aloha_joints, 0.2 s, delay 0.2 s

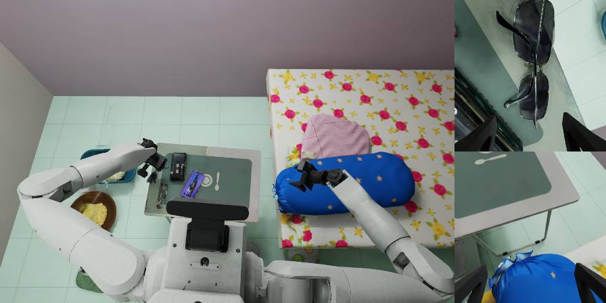R joints -11 -85 42 107 -43 -6 40, 450 -346 181, 25 66 -70, 94 -35 0, 80. L joints 73 63 -108 -97 -79 -54 20, 501 335 62, 0 -1 -100, 43 90 0, 59. Camera 34 -45 1362, 40 2 -92, 7 -100 1
[1.269, 1.098, -1.892, -1.685, -1.382, -0.951, 0.353, 0.65, -0.200, -1.476, 0.728, 1.871, -0.755, -0.105, 0.703, 0.89]

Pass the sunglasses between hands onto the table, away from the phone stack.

[1.295, 1.076, -1.946, -1.648, -1.356, -0.951, 0.348, 0.66, -0.200, -1.476, 0.728, 1.871, -0.755, -0.105, 0.703, 0.89]
